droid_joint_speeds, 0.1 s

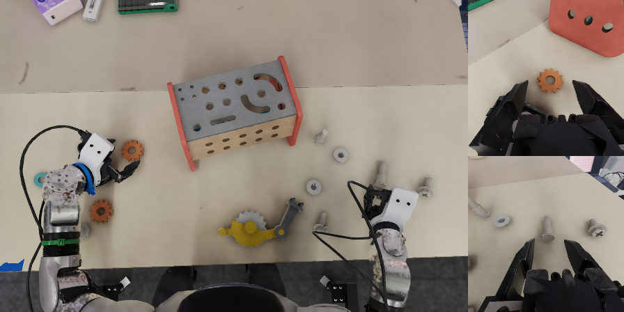R joints 16 -31 -33 -28 41 50 -5, 237 -339 32, 79 -25 -56, -30 -95 0, 48. L joints -20 48 1 10 -15 31 -53, 333 225 33, 58 -50 -64, -66 -76 -1, 72. Camera 103 -6 847, 26 -1 -97, -2 -100 1

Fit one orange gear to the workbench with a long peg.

[-0.08, 0.00, 0.09, 0.15, -0.08, -0.09, 0.02, 0.42, -0.04, -0.07, -0.06, 0.08, 0.04, -0.06, 0.04, 0.12]
